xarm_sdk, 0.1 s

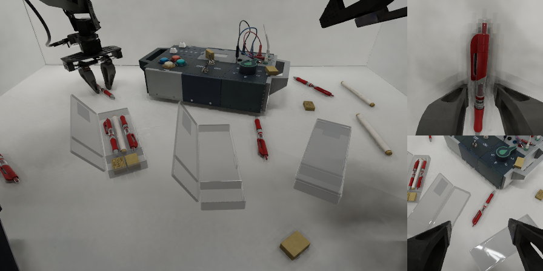R 211 -163 255, 60 41 -69, 49 -87 -9, 68. L 542 299 13, 0 -1 -100, 69 -73 1, 27. Camera -104 13 312, 81 0 -59, -1 -100 0
right.set_servo_cartesian([211.4, -163.4, 254.7, -172.3, -45.7, 23.8])
right.set_gripper_position(850)
left.set_servo_cartesian([542.2, 299.2, 12.9, 179.5, 0.4, 43.5])
left.set_gripper_position(333)

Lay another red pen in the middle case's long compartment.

right.set_servo_cartesian([211.7, -163.4, 254.9, -172.3, -45.8, 23.7])
left.set_servo_cartesian([542.2, 299.0, 13.1, 179.5, 0.4, 43.5])
left.set_gripper_position(299)
